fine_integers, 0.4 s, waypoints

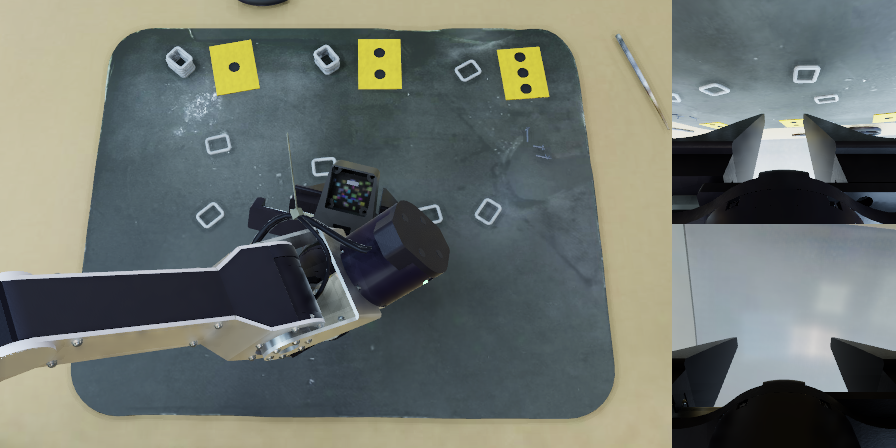R 233 -359 174, 98 -19 2, 19 97 -12, 88. L 269 -27 40, 74 -20 -65, 26 96 0, 35. Camera -7 -5 706, 35 0 -94, -1 -100 -1
23291,-35865,17421,496,15519,-2486,8780,26923,-2677,4011,3042,22564,-1392,3516

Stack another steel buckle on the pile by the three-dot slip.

23291,-35865,17421,496,15519,-2486,8780,23293,215,3094,2950,22497,-1338,3596
